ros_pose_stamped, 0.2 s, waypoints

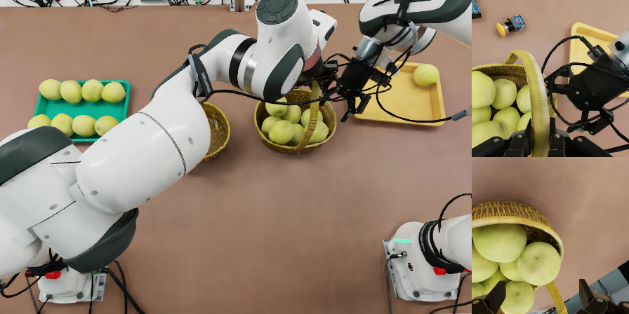R 386 -270 139, -56 42 -71, -78 -57 28, 88. L 406 -192 272, 19 -42 -89, -4 -91 42, 21. Camera -53 20 938, 35 1 -94, -1 -100 -1
right_pose: {position: {x: 0.3859, y: -0.2704, z: 0.1388}, orientation: {x: -0.801, y: 0.463, z: 0.375, w: 0.044}}
right_gripper: {position: 0.0883}
left_pose: {position: {x: 0.4058, y: -0.1922, z: 0.2724}, orientation: {x: 0.972, y: 0.001, z: 0.098, w: 0.215}}
left_gripper: {position: 0.0207}

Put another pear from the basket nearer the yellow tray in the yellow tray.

right_pose: {position: {x: 0.3931, y: -0.2604, z: 0.1335}, orientation: {x: -0.792, y: 0.472, z: 0.386, w: 0.032}}
right_gripper: {position: 0.0888}
left_pose: {position: {x: 0.4062, y: -0.1923, z: 0.2716}, orientation: {x: 0.971, y: 0.006, z: 0.100, w: 0.215}}
left_gripper: {position: 0.0000}
